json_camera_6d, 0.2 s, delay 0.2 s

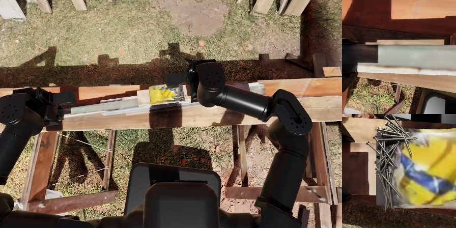R 107 -96 956, 0 26 97, -13 -96 26, 66. L -480 -2 947, 0 26 96, 15 95 -26, 40. Camera 1015, 0 -26 -97
{"right": {"position": [0.107, -0.096, 0.956], "rotation": [-0.991, 0.129, -0.037, -0.134, -0.958, 0.255], "gripper": 0.066}, "left": {"position": [-0.480, -0.002, 0.947], "rotation": [0.989, -0.145, 0.037, 0.150, 0.954, -0.260], "gripper": 0.040}}

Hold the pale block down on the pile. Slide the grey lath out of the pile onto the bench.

{"right": {"position": [0.107, -0.095, 0.959], "rotation": [-0.991, 0.130, -0.037, -0.135, -0.957, 0.257], "gripper": 0.025}, "left": {"position": [-0.514, 0.004, 0.945], "rotation": [0.986, -0.160, 0.050, 0.168, 0.952, -0.257], "gripper": 0.000}}
